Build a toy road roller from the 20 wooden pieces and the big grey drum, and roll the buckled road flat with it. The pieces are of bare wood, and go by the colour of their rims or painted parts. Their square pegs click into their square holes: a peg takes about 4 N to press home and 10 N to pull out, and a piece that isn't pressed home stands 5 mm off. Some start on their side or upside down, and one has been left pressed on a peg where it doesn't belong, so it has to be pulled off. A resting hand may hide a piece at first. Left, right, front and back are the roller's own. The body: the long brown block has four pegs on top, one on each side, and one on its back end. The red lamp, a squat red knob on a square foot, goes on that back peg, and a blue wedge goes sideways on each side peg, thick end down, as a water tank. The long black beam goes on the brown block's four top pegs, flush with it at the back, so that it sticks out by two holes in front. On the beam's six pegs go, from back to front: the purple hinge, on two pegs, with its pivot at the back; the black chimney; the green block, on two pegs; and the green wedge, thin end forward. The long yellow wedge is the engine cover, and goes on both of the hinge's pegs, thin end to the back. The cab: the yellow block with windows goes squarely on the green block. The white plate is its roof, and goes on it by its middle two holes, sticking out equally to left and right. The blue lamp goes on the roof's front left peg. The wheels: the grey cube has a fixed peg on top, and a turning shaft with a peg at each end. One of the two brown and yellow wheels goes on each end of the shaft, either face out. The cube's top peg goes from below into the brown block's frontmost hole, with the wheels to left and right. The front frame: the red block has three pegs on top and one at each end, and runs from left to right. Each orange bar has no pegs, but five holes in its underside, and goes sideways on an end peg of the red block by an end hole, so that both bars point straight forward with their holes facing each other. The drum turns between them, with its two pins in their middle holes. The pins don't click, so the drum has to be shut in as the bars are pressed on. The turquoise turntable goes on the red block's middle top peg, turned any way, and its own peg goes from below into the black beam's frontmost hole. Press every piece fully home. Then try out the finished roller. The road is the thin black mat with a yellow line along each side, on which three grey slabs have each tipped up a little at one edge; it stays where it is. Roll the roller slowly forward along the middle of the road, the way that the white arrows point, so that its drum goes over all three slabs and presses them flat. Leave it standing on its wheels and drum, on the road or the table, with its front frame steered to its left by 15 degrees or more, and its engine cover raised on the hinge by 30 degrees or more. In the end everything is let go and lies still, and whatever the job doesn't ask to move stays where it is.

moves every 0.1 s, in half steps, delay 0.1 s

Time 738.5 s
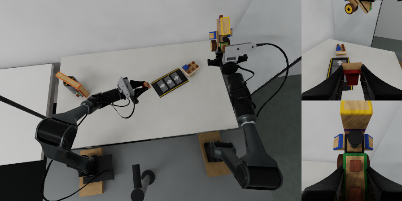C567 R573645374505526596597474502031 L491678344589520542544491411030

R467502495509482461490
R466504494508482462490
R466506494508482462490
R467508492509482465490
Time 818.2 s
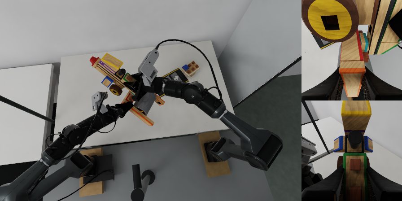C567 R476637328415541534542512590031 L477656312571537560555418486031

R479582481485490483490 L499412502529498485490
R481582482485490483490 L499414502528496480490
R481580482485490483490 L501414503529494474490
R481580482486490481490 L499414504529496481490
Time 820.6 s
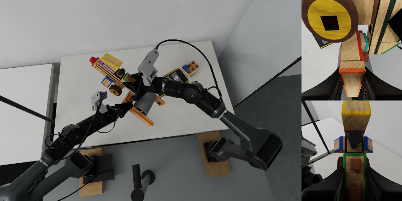C567 R476636329415541534542513590031 L476655311571538559555417487031

R502472487503498507490 L491504518507492500490
R500474486503498507490 L492502516506492499490
R502474487501498506490 L492502516506492499490
R500474486501498506490 L492502516506494499490
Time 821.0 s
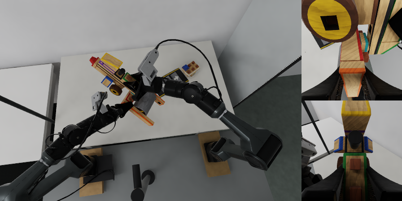C567 R476636329415540534542512590031 L477655312571537560555417487031

R500474486501498506490 L492502516504494501490
R500474486501498506490 L490502515506494502490
R500478486501498506490 L491502513504494501490
R500480486 L492504512503494499490
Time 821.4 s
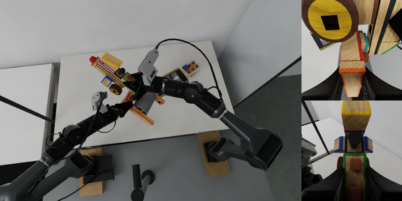C567 R476636329415540534542512590031 L477655312571536560554417485031

R500484486 L494504508
R500488486 L496506507
R499490487 L494506506
R499492490 L495506504
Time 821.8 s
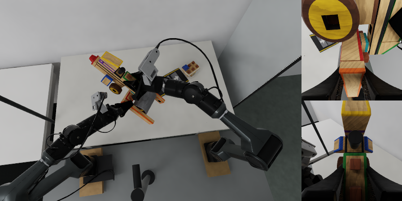C567 R476635329415539535542511590031 L477655313571535561555418483031

R499492490 L495506504
R499492490 L495506504
R496512492497496498490 L499486502502498497490
R493532493494496491490 L502466497508500496490
R490546493493494488490 L503454495510500492490
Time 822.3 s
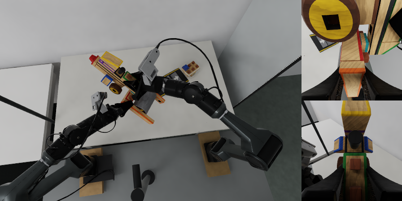C567 R476635329415539535542511590031 L477655313571535561555418484031

R488556492492494487490 L504442493514500490490
R487564494491494485490 L506434494517502489490
R487562494491494485490 L504434498518500490490
R486568496489494483490 L504428498519502489490
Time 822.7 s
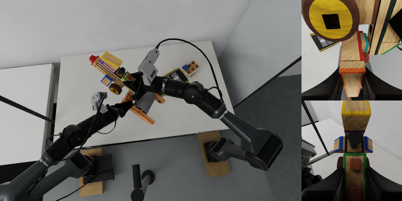C567 R476635329415539535542511590031 L477654312570535562555417485031

R486574496490494482490 L505422496522502488490
R486580496489494481490 L505418496524502489490
R483586496489494481490 L506412494525502488490
R483590496488492478490 L506406494526502486490
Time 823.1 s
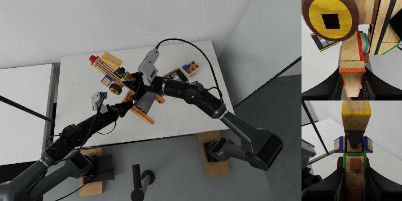C567 R476635329415540535542511590031 L477654312570536562555418486031

R483596496488492478490 L506402494529504485490
R483596496487492477490 L506402494529504485490
R483596496487492477490 L506402494529504485490
R483596496487492477490 L506402494529504485490
